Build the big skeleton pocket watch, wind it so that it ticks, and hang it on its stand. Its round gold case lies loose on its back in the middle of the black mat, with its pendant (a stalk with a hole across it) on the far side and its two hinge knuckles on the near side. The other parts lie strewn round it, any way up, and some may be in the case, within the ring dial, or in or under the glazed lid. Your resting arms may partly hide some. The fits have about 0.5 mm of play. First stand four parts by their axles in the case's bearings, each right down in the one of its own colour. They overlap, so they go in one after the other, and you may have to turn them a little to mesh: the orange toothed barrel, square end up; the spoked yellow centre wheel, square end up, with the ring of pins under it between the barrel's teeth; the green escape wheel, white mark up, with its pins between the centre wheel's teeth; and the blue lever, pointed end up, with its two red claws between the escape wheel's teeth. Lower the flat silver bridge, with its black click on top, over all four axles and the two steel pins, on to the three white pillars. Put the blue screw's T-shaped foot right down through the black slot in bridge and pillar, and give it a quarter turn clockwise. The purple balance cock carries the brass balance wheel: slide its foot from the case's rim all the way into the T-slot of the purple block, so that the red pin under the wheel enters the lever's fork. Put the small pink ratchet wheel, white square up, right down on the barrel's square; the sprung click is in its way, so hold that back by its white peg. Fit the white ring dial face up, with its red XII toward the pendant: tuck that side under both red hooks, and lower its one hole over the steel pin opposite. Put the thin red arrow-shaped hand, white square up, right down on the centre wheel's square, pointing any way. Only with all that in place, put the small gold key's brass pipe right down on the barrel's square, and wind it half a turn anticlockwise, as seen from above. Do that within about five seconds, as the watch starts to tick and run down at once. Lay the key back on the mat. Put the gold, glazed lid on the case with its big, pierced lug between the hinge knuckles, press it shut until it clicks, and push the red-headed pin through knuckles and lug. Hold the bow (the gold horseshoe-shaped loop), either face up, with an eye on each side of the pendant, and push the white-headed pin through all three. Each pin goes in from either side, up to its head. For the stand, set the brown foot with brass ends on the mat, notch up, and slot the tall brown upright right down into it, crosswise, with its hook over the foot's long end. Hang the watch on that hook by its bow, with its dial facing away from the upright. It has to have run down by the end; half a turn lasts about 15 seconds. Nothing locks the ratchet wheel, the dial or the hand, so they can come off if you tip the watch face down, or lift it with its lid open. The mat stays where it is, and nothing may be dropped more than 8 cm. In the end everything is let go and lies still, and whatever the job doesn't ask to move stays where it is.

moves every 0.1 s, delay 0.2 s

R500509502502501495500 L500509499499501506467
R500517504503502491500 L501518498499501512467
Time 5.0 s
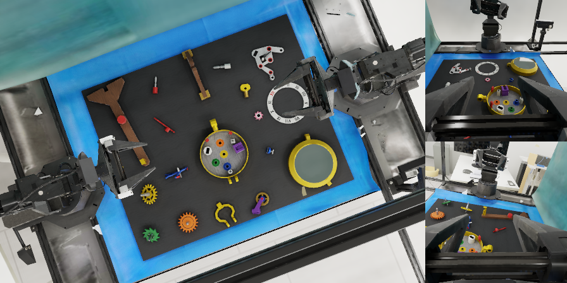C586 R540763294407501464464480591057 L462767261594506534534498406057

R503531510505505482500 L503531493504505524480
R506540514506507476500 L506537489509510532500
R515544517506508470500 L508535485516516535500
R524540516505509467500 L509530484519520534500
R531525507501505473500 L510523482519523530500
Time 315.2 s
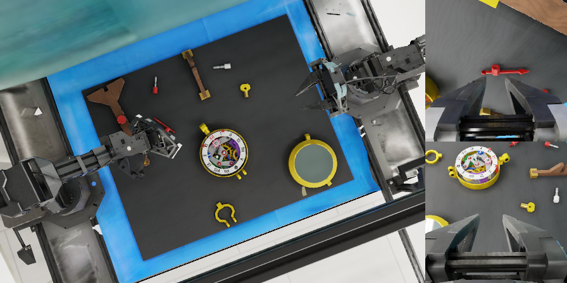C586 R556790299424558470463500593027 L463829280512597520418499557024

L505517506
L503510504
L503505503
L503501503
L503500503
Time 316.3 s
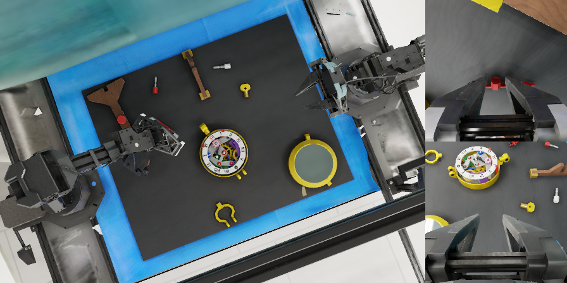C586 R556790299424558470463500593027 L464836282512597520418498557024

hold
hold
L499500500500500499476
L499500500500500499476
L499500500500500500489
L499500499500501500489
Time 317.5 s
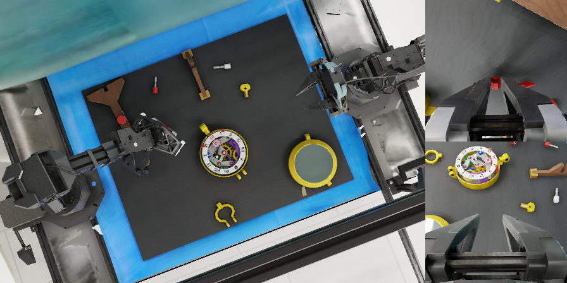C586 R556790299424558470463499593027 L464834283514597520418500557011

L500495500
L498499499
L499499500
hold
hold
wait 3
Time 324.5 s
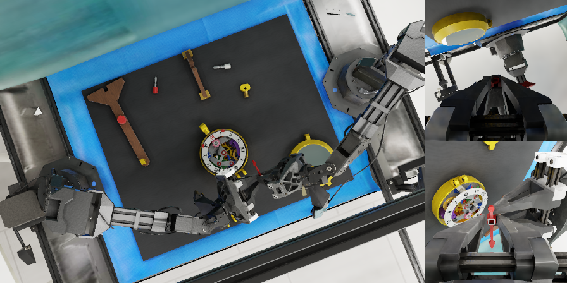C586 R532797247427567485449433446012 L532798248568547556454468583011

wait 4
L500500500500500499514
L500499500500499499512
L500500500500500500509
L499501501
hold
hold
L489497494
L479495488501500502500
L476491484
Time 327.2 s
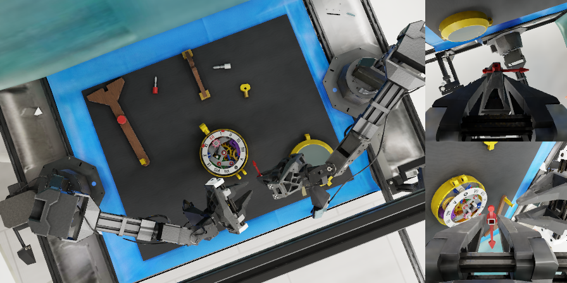C586 R532797247427567485449433446011 L524794242567547557454467582022

L488497503494495497500
L477495506487491494500
L465493513477485489500
L459493518471480486500
R488498505498505499490 L457492522468477484500
R477497511496512497490 L456496522467476484500
R465503523492526491490 L456500520467475484500
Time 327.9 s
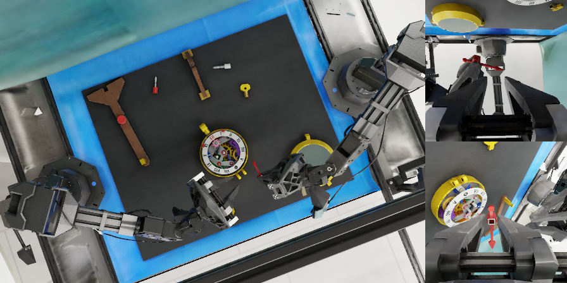C586 R531796247427567485449432447011 L511787247564553555432506573022

R461510531490536487490 L457502518467475484500
R464516533488541483490 L457505515467475485500
R469519531487542482490 L458505514467475484500
R476521526486541481490 L459507512467475484500
R481522522485541480490 L460509510467474484500
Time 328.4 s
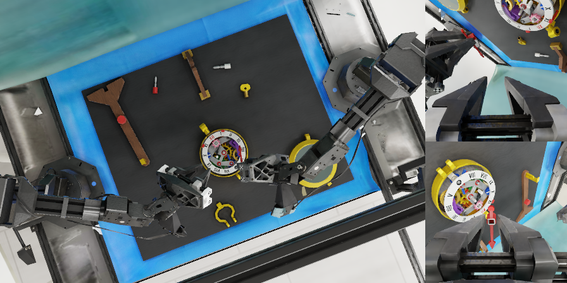C586 R517798257437577505423438485011 L494784254561561550421551533022

R485522516484540479490 L460511509467473484500
R488523513484539478490 L461512506467474484500
R489522507483537477490 L463513504467474484500
R490522503482536476490 L464514503467474484500
R493521500485527482490 L465516501467474484500
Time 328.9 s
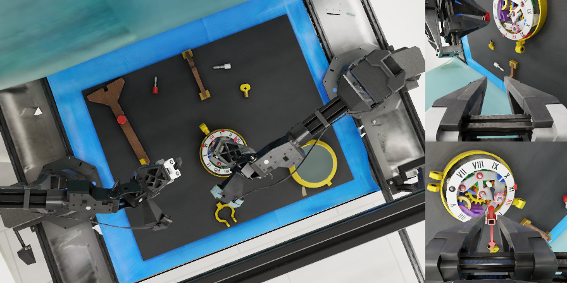C586 R509808265472595514418469548011 L477783258562566543440575472022

R495519498489519487490 L467517500467473484500
R500514498494509492490 L469518499467474484500
R504509498497503495490 L470519498467474485500
R504503500 L471519497466474484500
R502501501 L472519496466474483500
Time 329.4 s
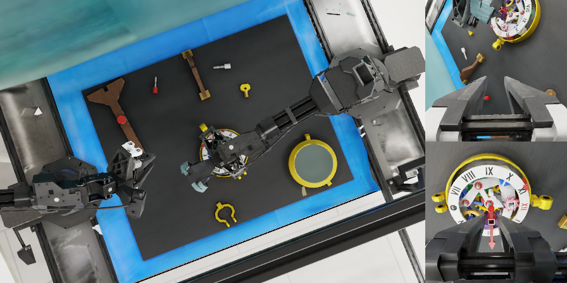C586 R507816265497600504435495576011 L461784259567565536483560421022

R502501501 L474519496467475483500
R502501501 L476519495467477483500
R502501501 L480518496474482487500
R502501500 L484517497479486491500
R502501501 L493510497488493495500
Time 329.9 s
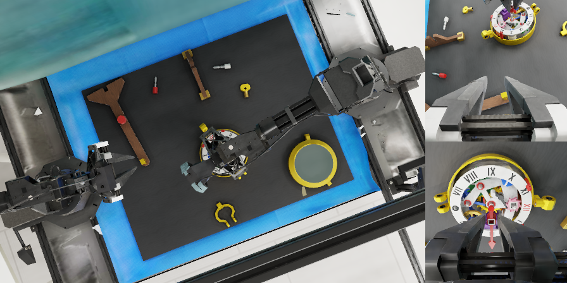C586 R507817265498600503435496576011 L447788257575558532531511406022

R502501502 L499505500494497498500
R501501502 L502506499497499501500
L502507501497499502500
L503509500497500503500
L503509500497500503500
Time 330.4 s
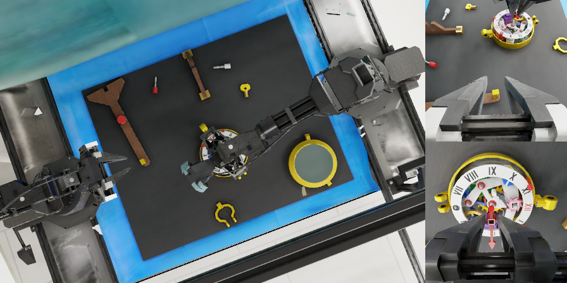C586 R508817265499600503435497576011 L445788257577555531537501407022

L502509500497499503500
L502509501498499503500
L502508500498500503500
L502505499
L501503499
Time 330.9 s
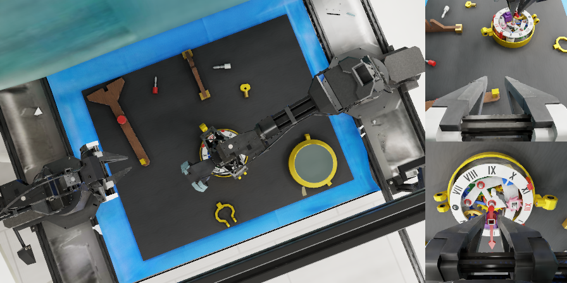C586 R508817265499600503435497576011 L446789257576557531537500407022

hold
hold
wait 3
R502506501
R505513503
R501509502499500501490
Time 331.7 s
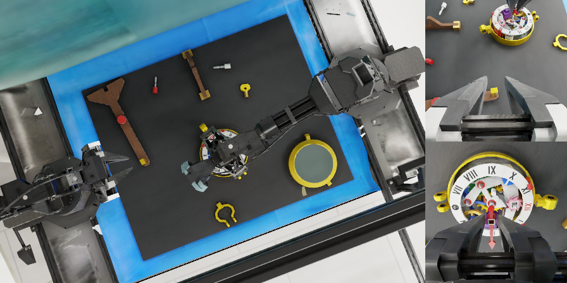C586 R508818266499600503435497576011 L446790257576558530537499407022

R497500498
R497497499
R497498499
R497498499
R498498498
R498498498
R497497498
R497498499
R498498499
hold
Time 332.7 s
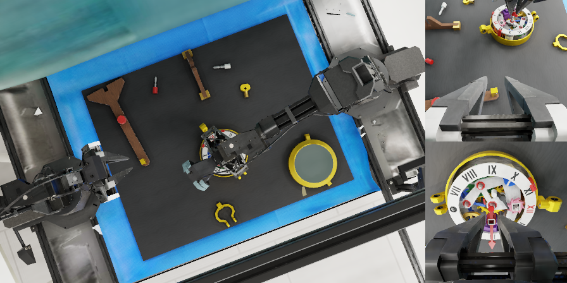C586 R508820266498600502435497576011 L446790257576558530537499407022

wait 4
R501502500
R500504501
R501505500
R502507501500500498490
R503509502
R503510502
R502511501
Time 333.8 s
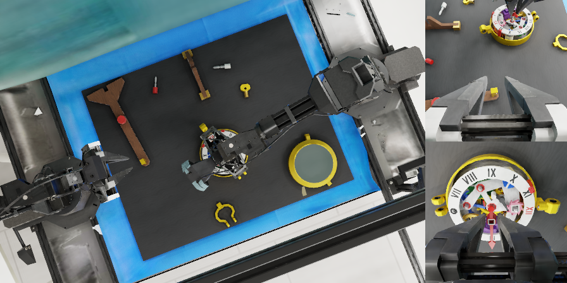C586 R508820266498600501435498576011 L446790257576558530537499407022

R502512501
R502513500
R501514500
R502512500
R502508500
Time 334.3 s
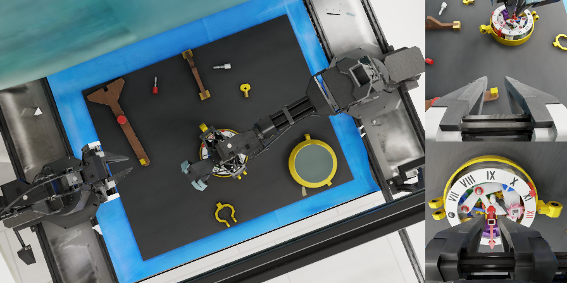C586 R507823265499600501435498576011 L446790257576558530537499407022

R502506500
R502506500
R502505500
R502506500
R502505501
R502504501
R502502500
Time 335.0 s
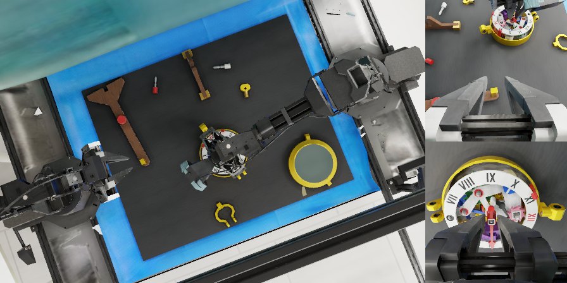C586 R507824265499600501435498576011 L446790257576558530537499407022

R501502501
R502502501
R501502501
R501502501
R502502501
R502501501
R502502500
R502502501
R502502501
R502502500
R502502501
R501502501
R502502501
R501502501501500499514
R502502501501500499514
R502493500500500501511
R500480499
R502473506500496503500
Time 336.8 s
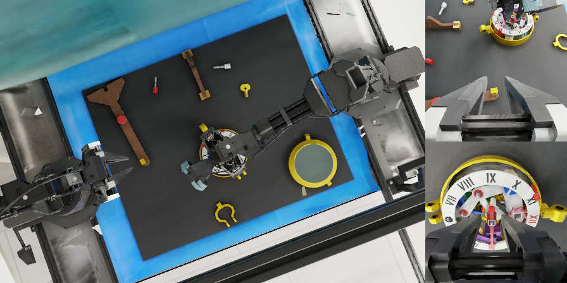C586 R508825266500600502435498576024 L446790257576558530537499407022

R504465512500492503500
R508469531502480503500
R512476550504471502500
R516486562506466500500
R519492564506464500500
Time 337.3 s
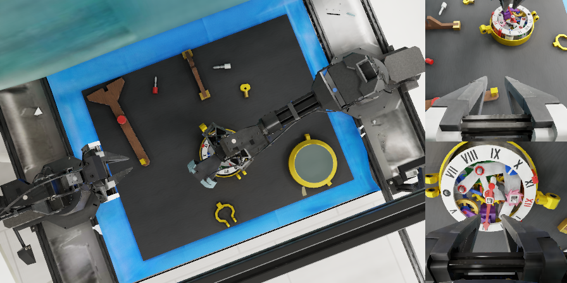C586 R511820272500600505422497562024 L446790257576558530537499407022

R525499560506463498500
R528503557506463497500
R527507549505468497500
R525510541504473497500
R517510527502482498500
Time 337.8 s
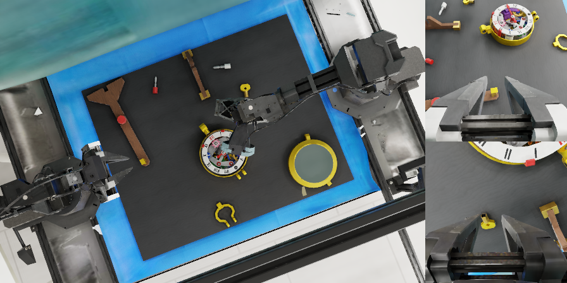C586 R522822302499599516400498502024 L446790257576558530537499407022

R511510517501490499500
R502502508500496501500
R496496503
R495494500
R496494501
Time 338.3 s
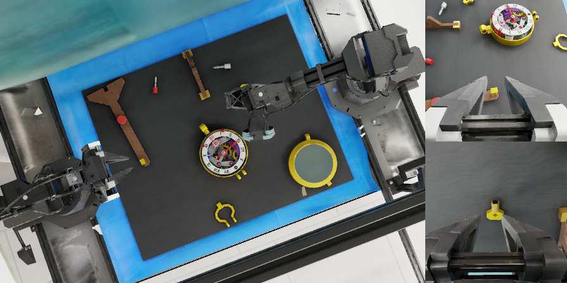C586 R526826309498598517401501484024 L446790257576558530537499407022

R496494501
R495494500
R495494500
R495494500
R496494501
R497495501
R498498500
hold
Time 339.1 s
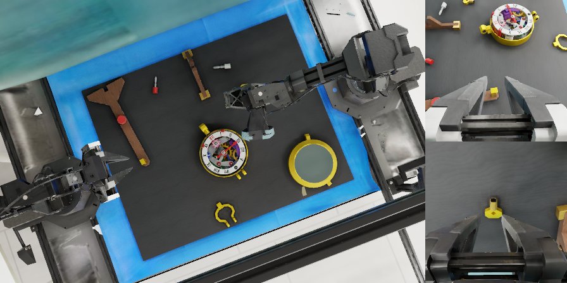C586 R525825309498598517401500484024 L446790257576558530537499407022

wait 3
R503511502
R506522504
R507530506
R507534508
R506530507500502497500
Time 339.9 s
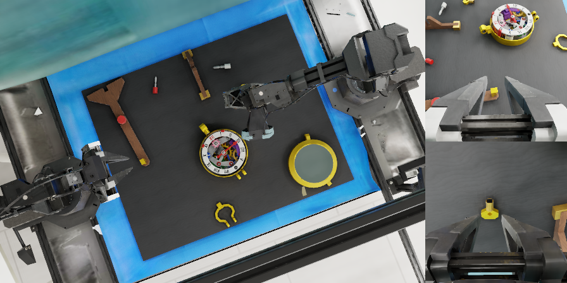C586 R524827309494598517401497483024 L446790257576558530537499407022

R506525506500501497500
R505517504
R504511502501501498500
R504508502
R504508501
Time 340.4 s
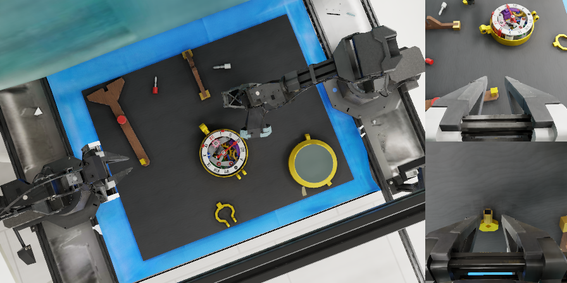C586 R524834311494599516401497483024 L446790257576558530537499407022

R505508501
R505508501
R505507501
R505508501
R505506501
R504504501
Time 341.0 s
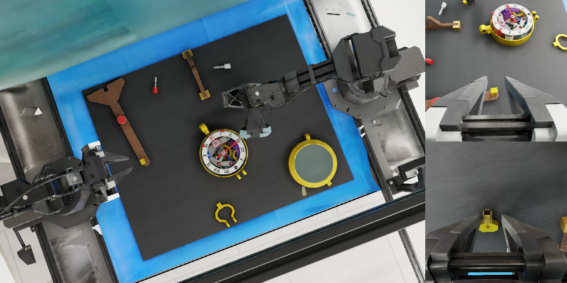C586 R524835311495598517401497484024 L446790257576558530537499407022

R503502500
R503502500
R502501500
hold
hold
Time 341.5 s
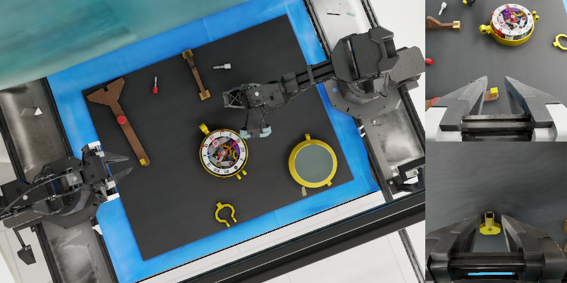C586 R524836311496598517401498484024 L446790257576558530537499407022

hold
R500500500500500500476
R500500500500500500476
R500500500500500500489
R500500500500500500489
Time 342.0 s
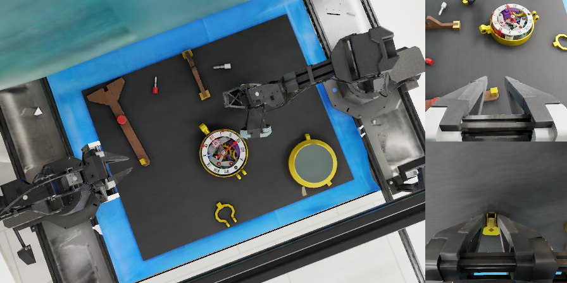C586 R525836311496598517401499484012 L446790257576558530537499407022

R500500500500500500489
R500494500
R500488500499500501490
R498485500
R496481499499499504490
R496485499499499504490
R496489499499499503490
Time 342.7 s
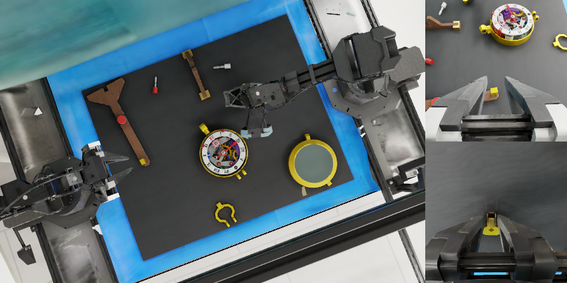C586 R526835311497598517401500485012 L446790257576558530537499407022

R497493500
R497493500
R497493500
R497493500
R497495500
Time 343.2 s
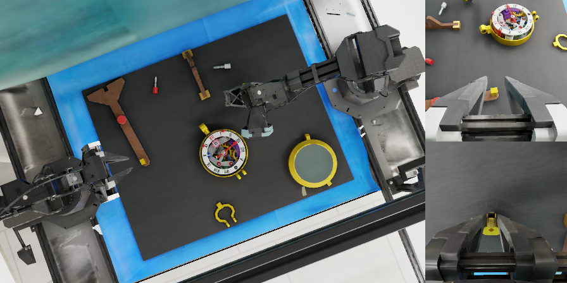C586 R525833311496598517401498484012 L446790257576558530537499407022

R498497500
R499498500
R498499500
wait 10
R493491496506493499490 L511494503504504503519
R486481492511485497490 L523489505507508507519
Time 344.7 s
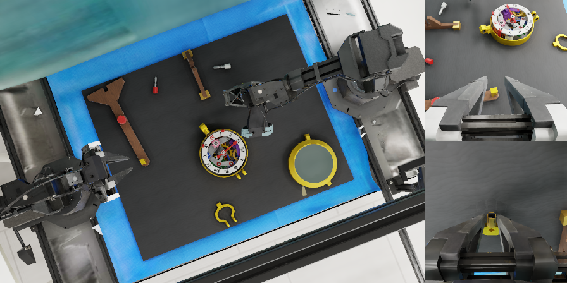C586 R525831311494599516401497484012 L446790257576558530537499407022

R480477484520475494490 L534486506512518512511
R478481478528468491490 L539486506515525516500
R475481472533467492490 L540488507514527515500
R471477467535468495490 L540489507512528512500
R469472459537469498490 L541488508511529508500
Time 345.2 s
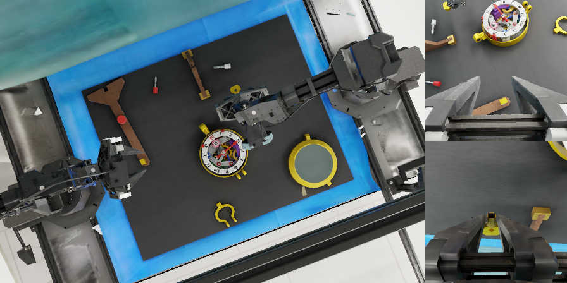C586 R516822305490590543413513453011 L459787259569569520505523403040

R468468451538470501490 L541488509509530505500
R473464441537474506490 L543488510509530500500
R478461435535476509490 L545488510509531497500
R485465438529481509490 L546488511509529493500
R491469443523485509490 L546489511508527491500
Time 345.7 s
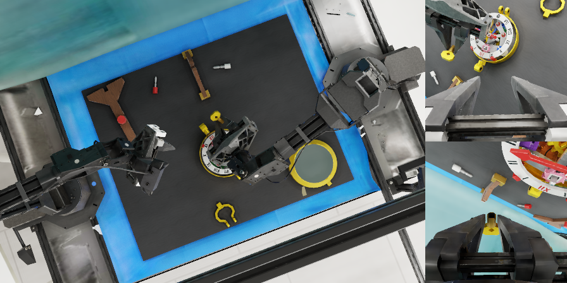C586 R504809285465560572434538436011 L475786262566575500459537417040

R495477459516491507490 L536492509505518491500
R496483470511495506490 L527494506502511493500
R499492485507497503490 L513495502500504495500
R501498495505498500490 L503495500499501497500
R501499498503499500490 L499493499
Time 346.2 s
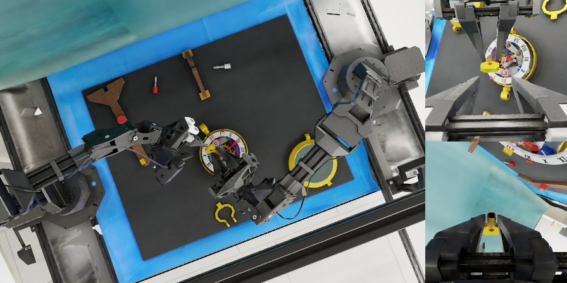C586 R501798265448536577439548437011 L492787265569571485437548439040

R501500499503499500490 L499493500
R501499499503499500490 L498493500
R501499498503499500490 L498493500
R501500498 L498492500
R501499498 L498492500
L498493500
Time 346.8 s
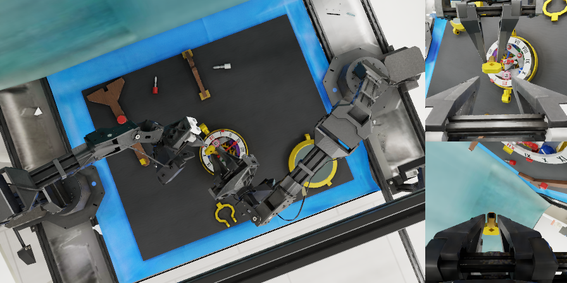C586 R501798265448535578440549437011 L492787265569571484437548439040

L499495500
L499497500
hold
hold
hold
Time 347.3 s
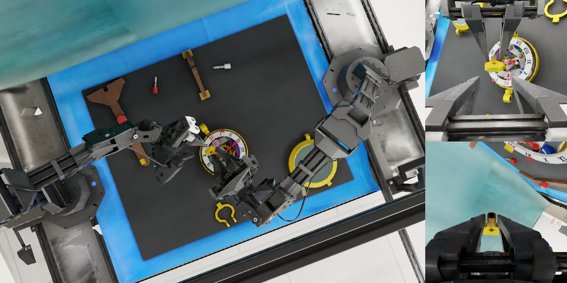C586 R502798265447534578440550438011 L492786266570570485438549439040

hold
L508505500
L516509500501500500500
L521515498
L523515495
L520513495
